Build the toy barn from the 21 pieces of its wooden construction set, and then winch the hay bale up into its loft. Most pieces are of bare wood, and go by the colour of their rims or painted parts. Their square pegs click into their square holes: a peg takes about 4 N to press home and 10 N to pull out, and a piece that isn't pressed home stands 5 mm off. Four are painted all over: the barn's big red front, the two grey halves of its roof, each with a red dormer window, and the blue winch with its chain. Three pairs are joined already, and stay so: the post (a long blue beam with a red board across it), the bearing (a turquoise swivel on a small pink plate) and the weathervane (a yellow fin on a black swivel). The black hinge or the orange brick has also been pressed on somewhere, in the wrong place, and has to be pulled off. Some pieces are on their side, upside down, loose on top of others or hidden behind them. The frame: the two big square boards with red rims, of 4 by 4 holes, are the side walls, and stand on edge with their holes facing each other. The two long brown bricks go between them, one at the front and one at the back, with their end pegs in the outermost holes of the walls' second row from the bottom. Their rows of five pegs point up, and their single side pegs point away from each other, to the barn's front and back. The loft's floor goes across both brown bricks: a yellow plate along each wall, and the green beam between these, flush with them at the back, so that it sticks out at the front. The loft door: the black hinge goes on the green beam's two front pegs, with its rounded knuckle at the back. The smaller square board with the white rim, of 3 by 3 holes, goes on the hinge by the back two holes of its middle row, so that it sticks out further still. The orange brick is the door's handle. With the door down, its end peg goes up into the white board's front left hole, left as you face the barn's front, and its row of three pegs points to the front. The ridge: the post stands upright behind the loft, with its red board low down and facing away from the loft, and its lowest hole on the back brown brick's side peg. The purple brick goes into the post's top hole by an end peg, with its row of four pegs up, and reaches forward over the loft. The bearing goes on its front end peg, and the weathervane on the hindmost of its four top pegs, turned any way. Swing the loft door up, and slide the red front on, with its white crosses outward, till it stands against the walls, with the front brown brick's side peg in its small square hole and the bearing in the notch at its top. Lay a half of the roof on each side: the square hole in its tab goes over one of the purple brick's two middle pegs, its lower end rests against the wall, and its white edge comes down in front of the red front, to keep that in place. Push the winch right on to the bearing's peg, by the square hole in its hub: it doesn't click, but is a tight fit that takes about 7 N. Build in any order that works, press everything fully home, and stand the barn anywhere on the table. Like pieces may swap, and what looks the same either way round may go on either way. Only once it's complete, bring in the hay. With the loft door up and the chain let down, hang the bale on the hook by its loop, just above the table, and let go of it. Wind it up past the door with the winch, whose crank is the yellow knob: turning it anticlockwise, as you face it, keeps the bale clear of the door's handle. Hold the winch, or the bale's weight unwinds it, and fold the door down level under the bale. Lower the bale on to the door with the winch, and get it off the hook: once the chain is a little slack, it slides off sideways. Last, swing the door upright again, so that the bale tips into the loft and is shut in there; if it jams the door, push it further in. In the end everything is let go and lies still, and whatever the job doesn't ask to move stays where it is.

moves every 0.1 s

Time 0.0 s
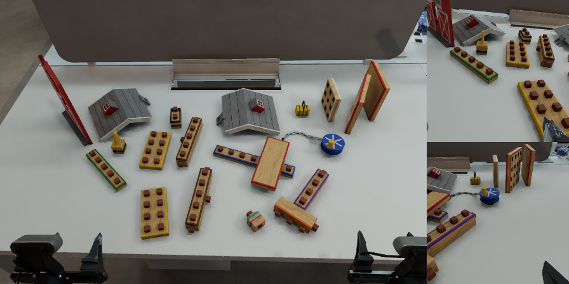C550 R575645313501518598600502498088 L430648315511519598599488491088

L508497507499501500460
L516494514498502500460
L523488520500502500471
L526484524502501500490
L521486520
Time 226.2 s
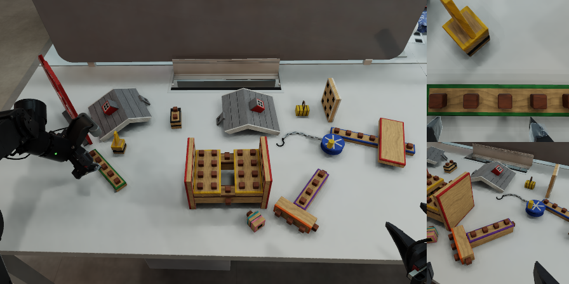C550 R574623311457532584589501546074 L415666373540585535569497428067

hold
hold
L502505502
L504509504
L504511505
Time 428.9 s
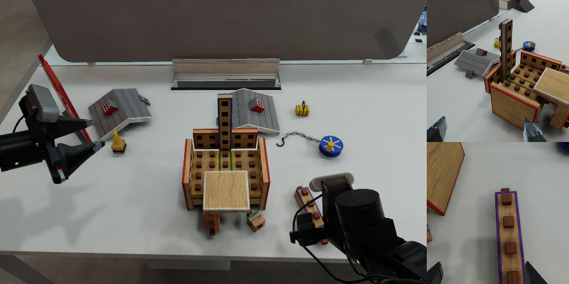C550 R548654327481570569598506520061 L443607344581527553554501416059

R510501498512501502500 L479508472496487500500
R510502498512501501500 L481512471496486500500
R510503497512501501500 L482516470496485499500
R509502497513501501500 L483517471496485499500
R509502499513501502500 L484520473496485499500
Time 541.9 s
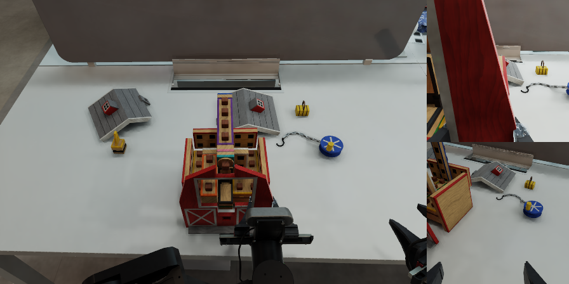C550 R574623312457532584589502545060 L521646334504495600600498496044

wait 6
L500501502
L500502504
L499501509
L499500512
L499500514
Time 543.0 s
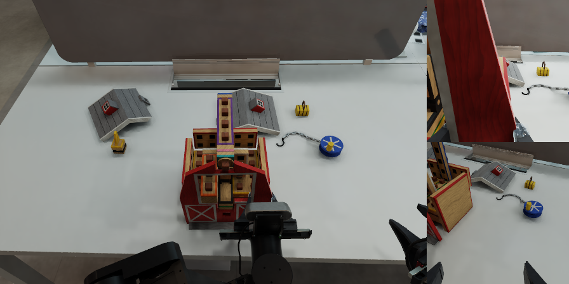C550 R574623312457532584589502545060 L521647337503495600600497496044

L500502513
L501501509
L500500508
L500500508
L500500508
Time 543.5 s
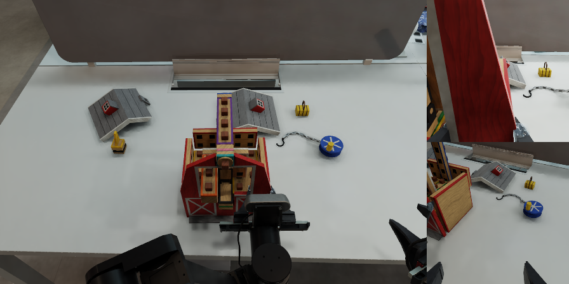C550 R574623312457532584589502545060 L521647341503495600600498496044

L500500508
L501500509
L500500507
L500500504
L500500503
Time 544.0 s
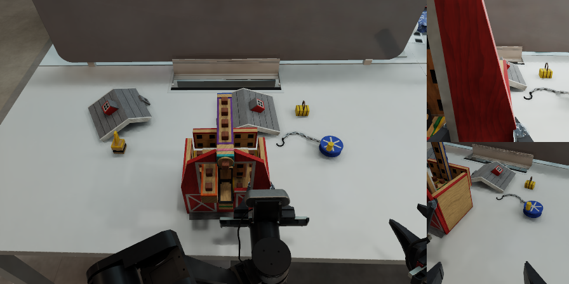C550 R574623312457532584589502545060 L521647343503495600600498496044

L500500503
L500500503
L500500503
L500500502
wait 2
R500501499500500500528 L500500501500500500517
R499501498499500500528 L500500501500500500517
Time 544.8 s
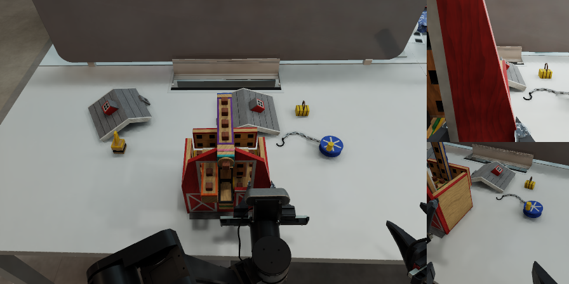C550 R574623311457533584589502545079 L521647344504495600600498496052

R504497508495500500516 L501495489500501500514
R509492518492500500500 L503493474499502500500
R514493527491501498500 L503482468500504500500
R515495530490501497500 L501474469500506500500
R513497528490501497500 L499475474500506500500
